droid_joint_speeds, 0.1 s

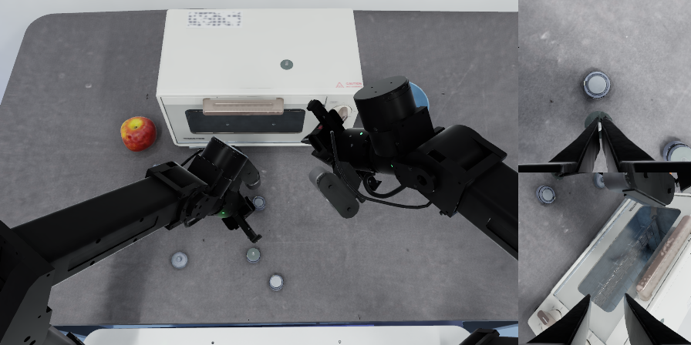R joints 34 81 68 -33 -9 -106, 326 -64 215, 48 51 -72, 42 58 69, 26. L joints -38 98 58 -25 6 16, 290 52 50, 24 -35 -90, -82 -57 0, 4. Camera 5 23 779, 44 0 -90, -2 -100 -1

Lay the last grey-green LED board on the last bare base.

[-0.20, 0.49, 0.62, -0.21, -0.15, 1.29, 0.76, 0.00, 0.00, 0.01, 0.00, 0.00, 0.00, 1.00]
